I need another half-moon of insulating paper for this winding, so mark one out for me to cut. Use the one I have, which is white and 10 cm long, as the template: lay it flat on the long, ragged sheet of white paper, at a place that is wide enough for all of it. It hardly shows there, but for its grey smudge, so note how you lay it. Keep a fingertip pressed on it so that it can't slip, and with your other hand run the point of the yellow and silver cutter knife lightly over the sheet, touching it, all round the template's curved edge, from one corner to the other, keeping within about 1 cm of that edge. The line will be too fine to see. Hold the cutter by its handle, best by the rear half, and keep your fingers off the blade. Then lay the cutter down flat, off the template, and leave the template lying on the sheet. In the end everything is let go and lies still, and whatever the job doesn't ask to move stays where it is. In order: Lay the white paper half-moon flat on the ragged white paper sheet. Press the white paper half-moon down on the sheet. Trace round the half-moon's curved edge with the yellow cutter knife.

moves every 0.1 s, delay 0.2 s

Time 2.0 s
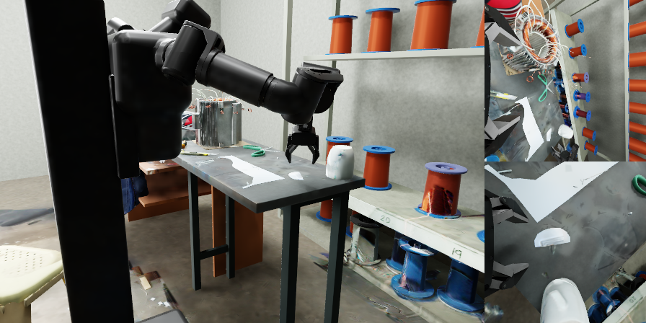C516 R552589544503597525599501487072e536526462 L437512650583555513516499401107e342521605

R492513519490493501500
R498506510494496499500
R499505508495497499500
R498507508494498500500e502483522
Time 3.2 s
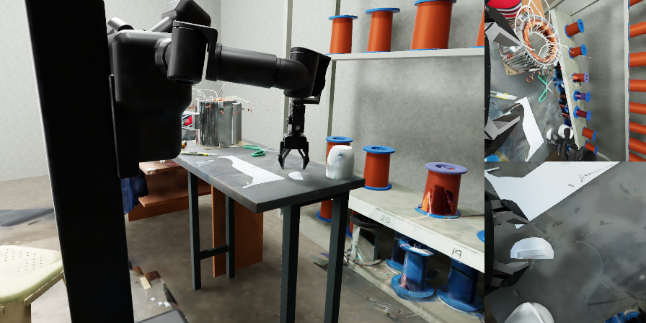C516 R547598556499600503600501501068e539514489 L437512650583555513516499401107e342521605

R501501502
Re500492504
Re500492503
R503499500
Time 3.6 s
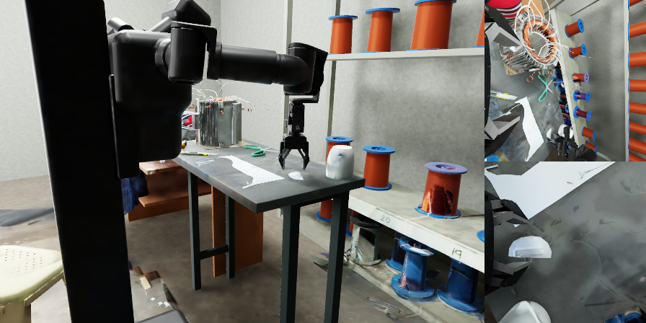C516 R547599557499600501600501502068e539511492 L437512650583555513516499401107e342521605

hold
hold
hold
hold
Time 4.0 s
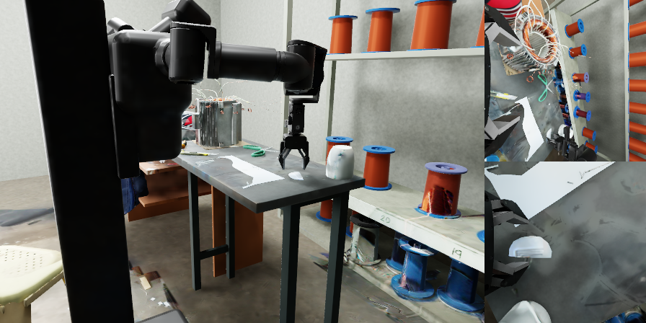C516 R548598557500600500600500502068e539510492 L437512650583555513516499401107e342521605

R501502500
R502504500
R503505500
R502504500e500488505
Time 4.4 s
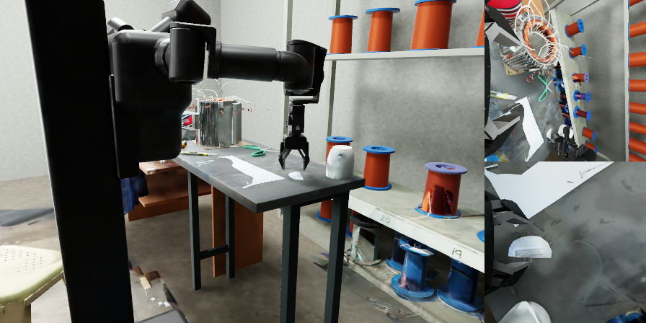C516 R548599556500600500600500502068e539509492 L437512650583555513516499401107e342521605

R501504500499499500493e500486505
R506503498499499499493
R505504500500500499495
R503504499
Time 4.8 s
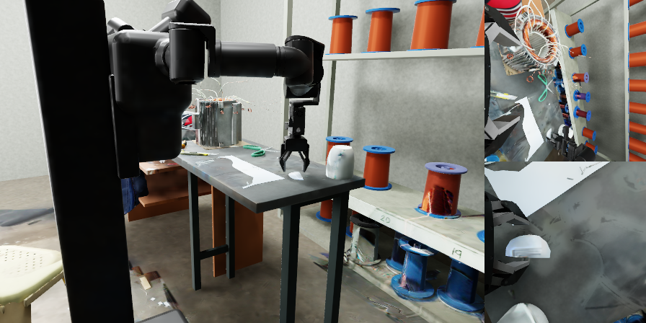C516 R548601557499600500600501503064e539507494 L437512650583555513516499401107e342521605

R502504499
R501506499e499494504
R501507500e499493505
R503503498
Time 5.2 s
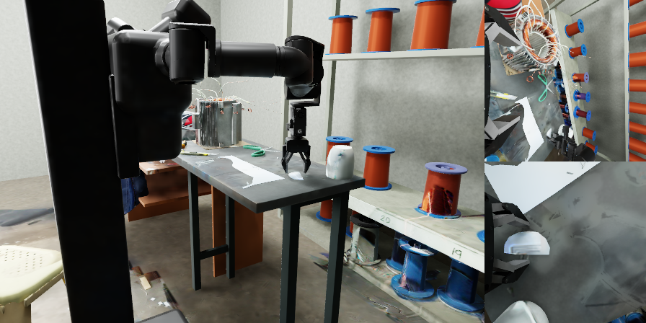C516 R550602557500600500600500502061e539507494 L437512650583555513516499401107e342521605

R502503499
R500504500
R500506500
R499505500
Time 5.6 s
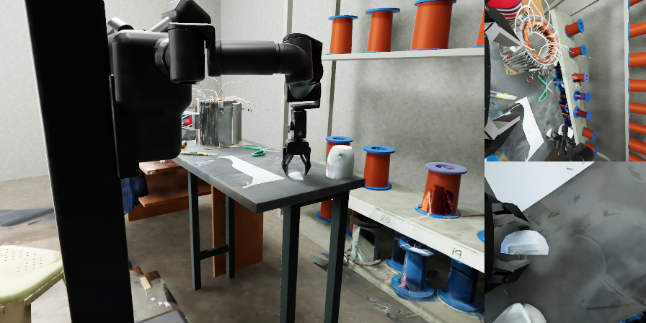C516 R550604557500600500600500502061e538505495 L437512650583555513516499401107e342521605

R499504499
R500503499
R500504499
R500504500
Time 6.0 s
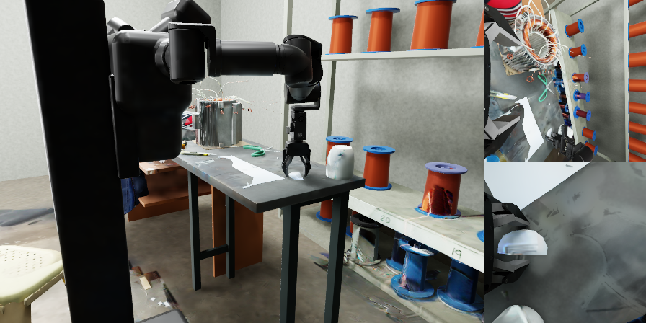C516 R550605557500600500600500502061e538506496 L437512650583555513516499401107e342521605

R499504500
R500500500
hold
hold
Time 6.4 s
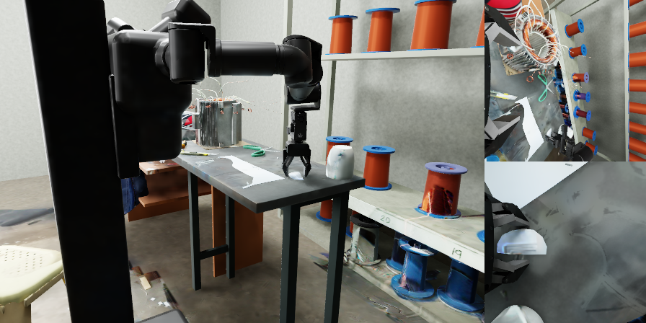C516 R550605557500600500600500502061e538506496 L437512650583555513516499401107e342521605

hold
R500500500500500500495
R500500500500500500495
R500499500500500500487
R500499500500500500489
R500500499500500500482
R501500499500500500486
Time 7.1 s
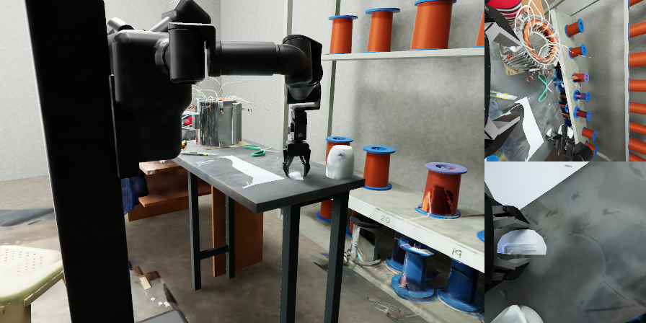C516 R550605557500600500600500502053e538506496 L437512650583555513516499401107e342521605

R501501499500500499491
R501502499500500499493
R501502499500500500493
R501502498500500500493
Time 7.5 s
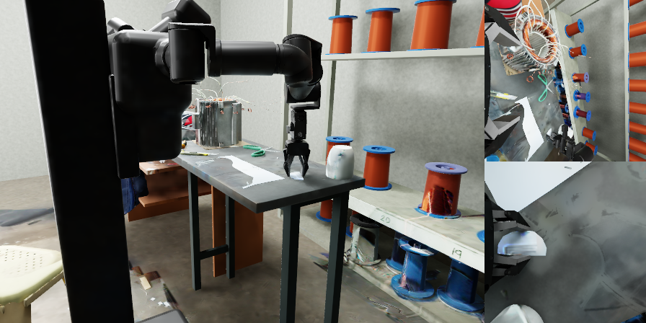C516 R550604557500600501600500503045e538506496 L437512650583555513516499401107e342521605

R501501498
R501501498
R501502498
R501502499
R500493499
R499484498499499500490
R491477501499496500490
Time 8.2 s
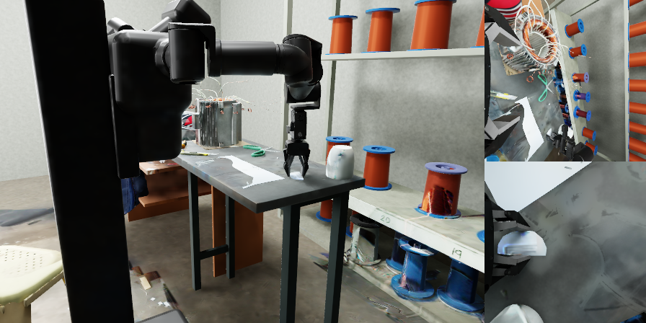C516 R550604557500600501600500503045e538505496 L437512650583555513516499401107e342521605

R485475504500494500490
R475481505501491500490
R469487504501488500490
R463492504500487501490e498488505
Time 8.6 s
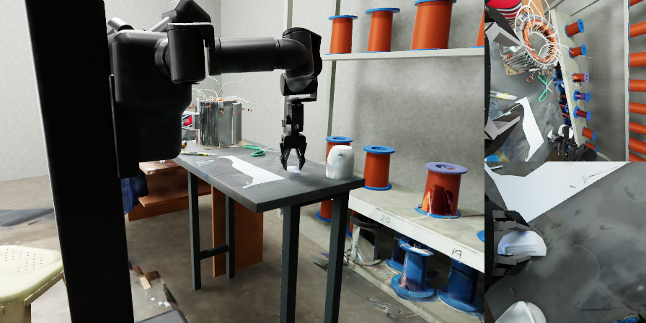C516 R546597557500600499600500509045e538501495 L437512650583555513516499401107e342521605

R463495504500486500490e497488508
R477497503500491499504
R476499502500491500490
R473501503500489500493
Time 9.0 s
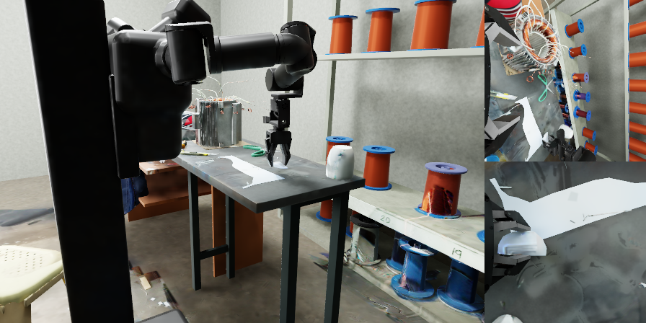C516 R532595559500600499597500526045e538498497 L437512650583555513516499401107e342521605

R477501503500491500493
R482504503501493500493
R483506503501493500490
R482507502500493501490e497499508
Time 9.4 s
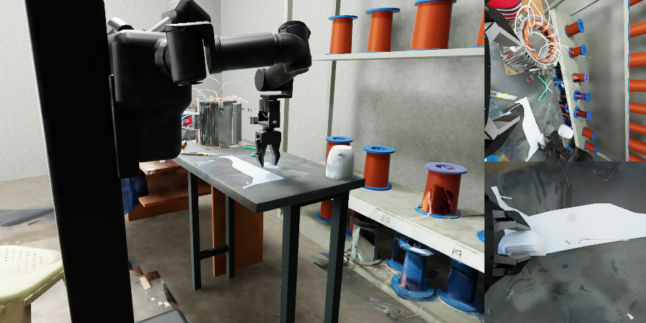C516 R524595559501600499593500537045e537497499 L437512650583555513516499401107e342521605

R490504501500496501490e498497506
R498505500500497500490
R500507500
R499508499500499500504
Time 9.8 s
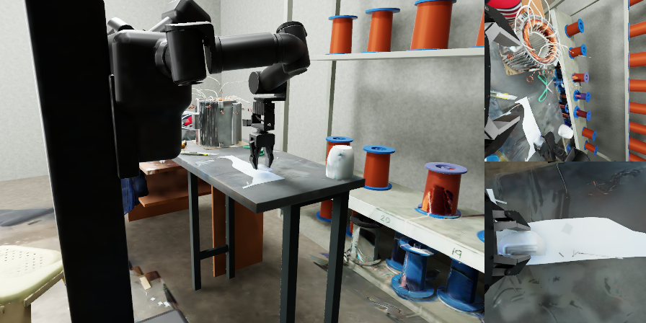C516 R519598560500600500590500544045e536497501 L437512650583555513516499401107e342521605

R498508500
R499507501500499500490
R499505501
R499505500
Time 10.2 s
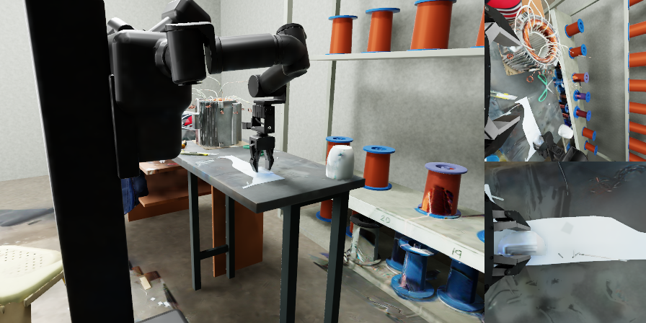C516 R519600560500600500589500546045e536499502 L437512650583555513516499401107e342521605

R499506500
R500505500
R500502501
hold
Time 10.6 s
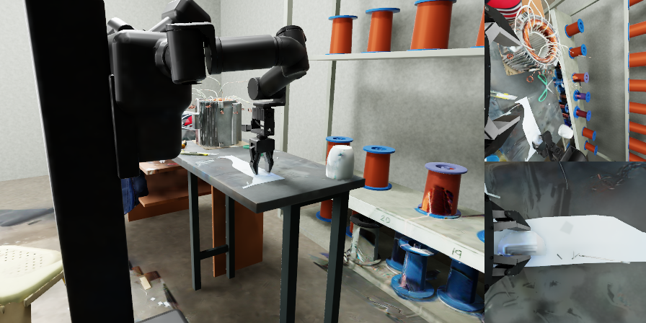C516 R519602560500600500589500546045e536500502 L437512650583555513516499401107e342521605

hold
hold
R499500500500499500515 L500506499500501502493
R499500500500499500515 L500512498500501503493
R499500500500500500512 L500516497499502504494e491489487
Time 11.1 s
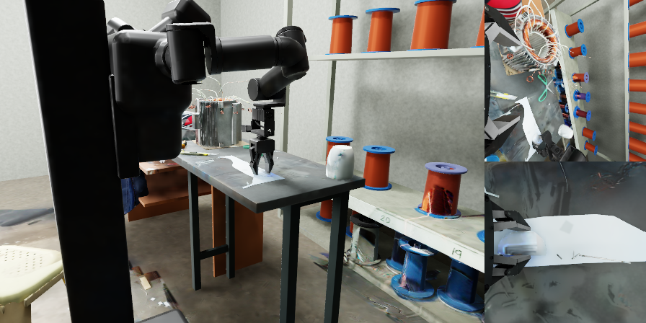C516 R519603560501600500589500546046e536500502 L437512650583555513516499401106e342520605

L500517497499502504500e490485486
L498519498498501506500
L499518497498502505500
L499517497499502505500
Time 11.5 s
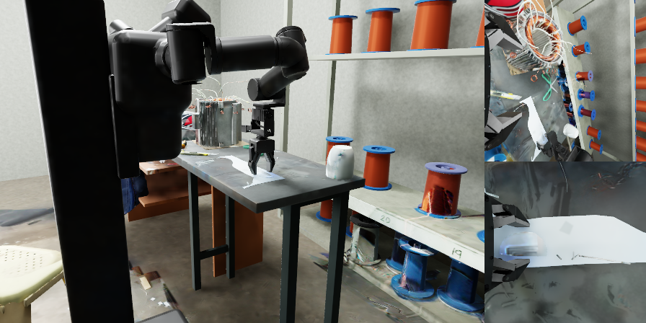C516 R519603560501600500589500546058e536500502 L437517650580559511514500401100e340518602

L500511497500501503500e496492493
R500499500 L500511497500501503493e496491493
L499515498499501504493
R500498500 L499517497499502504495
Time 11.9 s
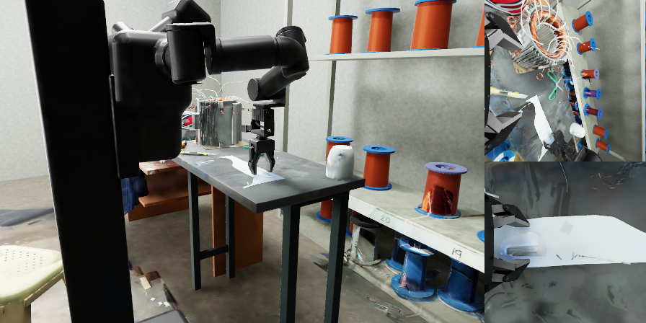C516 R519603560501600500589500546058e536500502 L437522649577563509512500401099e339516600

R500498500 L499517496499502504500
R501498500 L499517496499502505500
R501498500 L500516497499502505500
R500498500 L501516497499502504500
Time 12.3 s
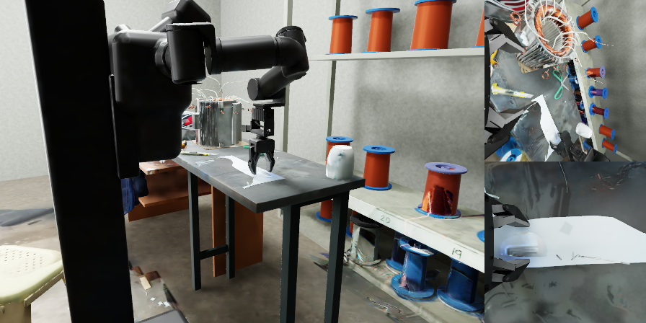C516 R518603560501600500589500546058e536500502 L437528648574567507510500400093e338514599

L501510497499502503500
R501496500499501502491 L500511496499502503493
R501493500498502504491 L500513497500502504493
R503491500498502504494 L500516496500502504495
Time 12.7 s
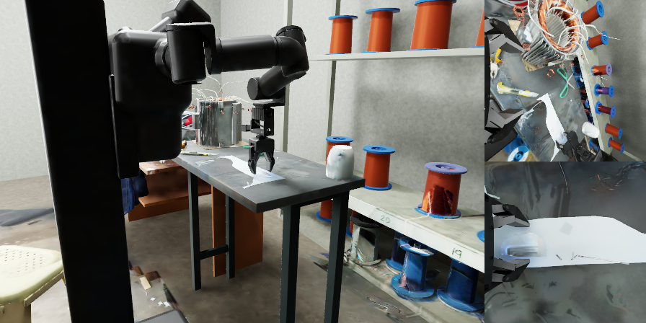C516 R518602560501600500589500546058e536500502 L437533647571570505508499400093e338513599

R503491500498502504500e501499497 L500516496500502504500
R503492501498503504500e501499498 L500517496499502504500
R501493501498503505500 L500517496499502505500
R501492500498503505500 L500516496499502505500
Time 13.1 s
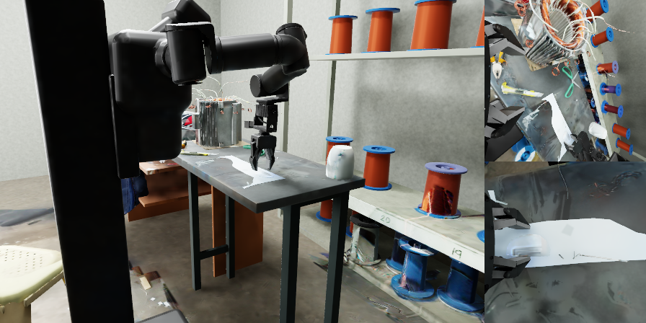C516 R519599560493600496590508544051e536498502 L436539646567574504505500400087e338512600

R502495501 L500510497500502503500
R502498501499501502485 L500511498500502503493
R502498500498502504485 L500514497499502503493
R503498500498502504490 L500516496499502504495
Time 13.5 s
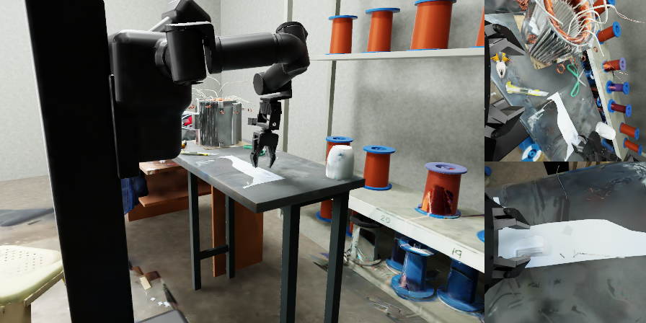C516 R518597559487599494590514541049e536497502 L436544646563577502503500400086e338511600

R503499500498502504500 L500516496500502505500
R502499500498503504500 L501516496500502505500
R503499500498503504500 L500517496499503504500
R502499500498502505500 L500517497499503504500
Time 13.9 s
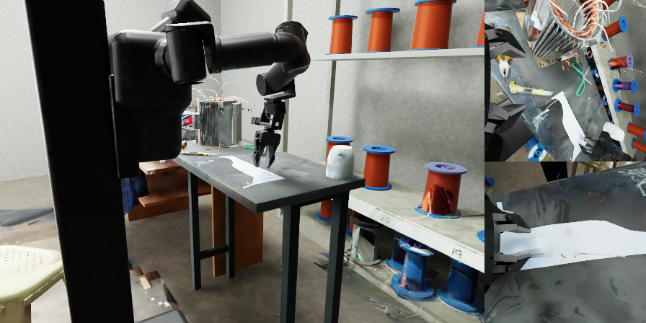C516 R519596559481598491590521538037e536497502 L436549645559581501501500400080e338509602

R502500500499501503500 L500511497499501503500
R502500500499502502487 L500510498500501503493
R502500500499502504487 L500513497500502504493
R502500500499503505491 L500516496500502505495
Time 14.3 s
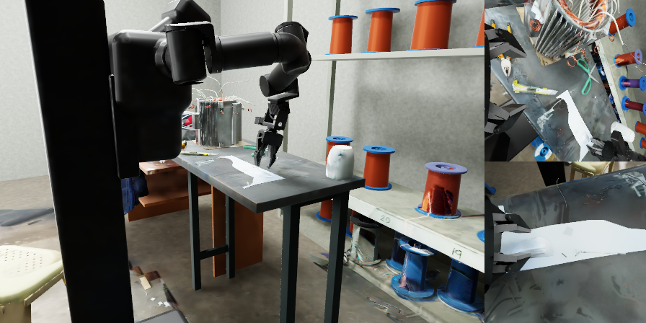C516 R519595559475596490590527534035e536497503 L436554644555583499499499400080e339508603

R502501499498503504500 L500516496500502504500
R501501499498502505500 L500516496500502504500
R501501500498502505500e500509500 L500516496500503504500
R502501500498503504500e501510499 L500516496500503505500
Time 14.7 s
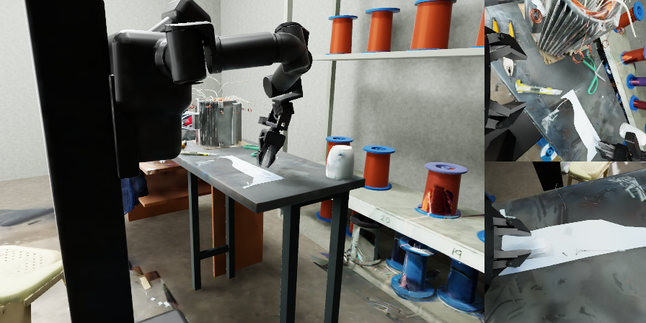C516 R520595559468594489589534531025e536498503 L436560644551586498497500400074e340507605

R499501500499502503500 L500511496499502503500
R500502500499502503490 L500511497500501503493
R500501500499502505490 L500513497500501504493
R501502500499502505493 L500516496500502505495
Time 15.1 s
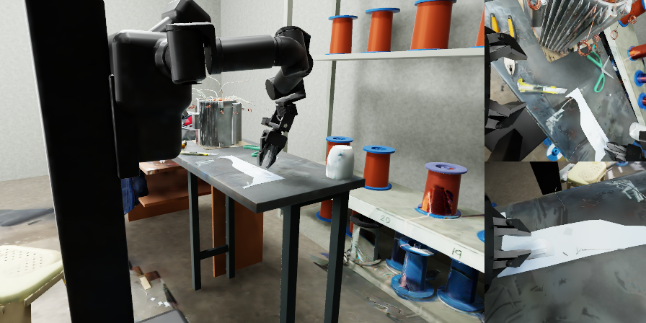C516 R520595559463592488588539528025e536500503 L436564643547588497494500400074e341506608

R501503499498502505500 L500516496500503504500
R501503499498502505500 L499516496500503504500
R501503499498503505500 L499516497500502505500
R500502499499503505500 L499516497500502505500
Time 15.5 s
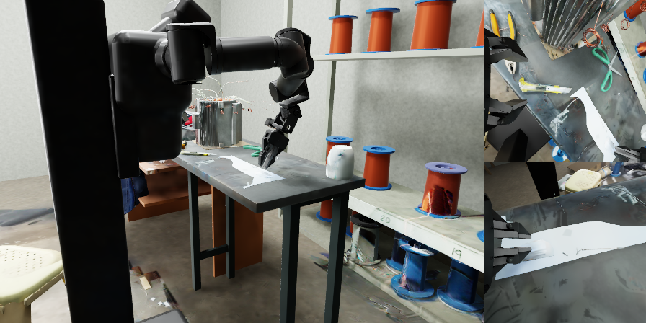C516 R520595559455589487585546524016e535501504 L436570642542591497492500400067e343505611

R500502500e501509498 L500510498499501503500
R501502500499501502494e500510499 L499511498500501503492
R499502500499502505494 L499513498500501503492
R499503500499503505500 L499516497500502504495
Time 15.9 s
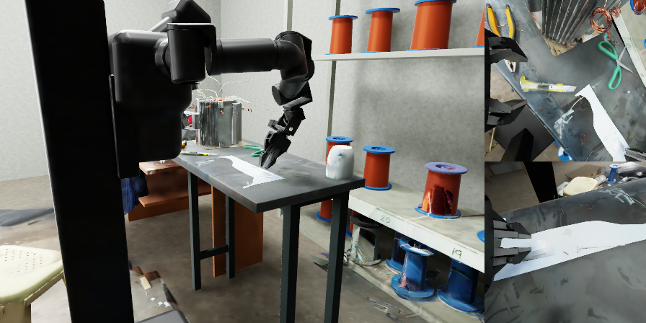C516 R520595559451586487583551521015e535503504 L436575641537593496490500401066e345505614

R500504500499503505500 L499516498500502505500
R499503500498502505500 L499516497500502505500
R500503499498502505500 L499516497500502504500
R500503500499502504500 L499515497500502504500
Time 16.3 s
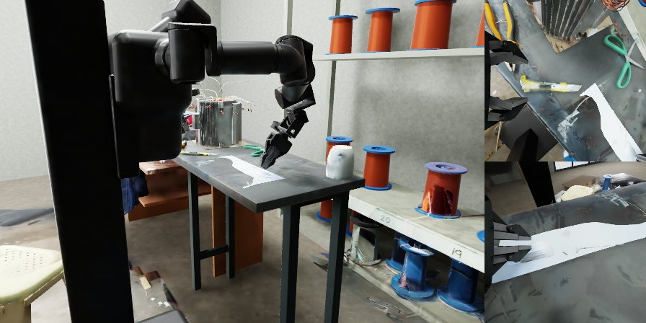C516 R520596559444582488580558517009e535506504 L436581640532595496487500401060e347505618

R501503499499502503500 L499511498500501503500
R500503499499501503491 L499509498500501503493
R500503500499501503491e500510499 L499510498500501503493
R500503500500501503500e500511498 L499510498500501503495
